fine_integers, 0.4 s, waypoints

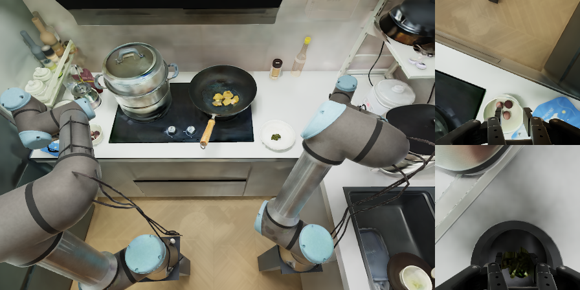R 560 -562 63, 0 -22 -98, -64 75 -17, 40. L 491 649 194, 21 0 -98, -33 94 -7, 34. Camera -97 48 1067, 50 -2 -87, -5 -100 0
56024,-56170,6252,10429,-28700,3209,3960,49148,64868,19440,-4999,28895,-532,3432

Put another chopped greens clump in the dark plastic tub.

55139,-57579,3575,10446,-28687,3199,3954,49156,64867,19460,-5000,28895,-530,3415
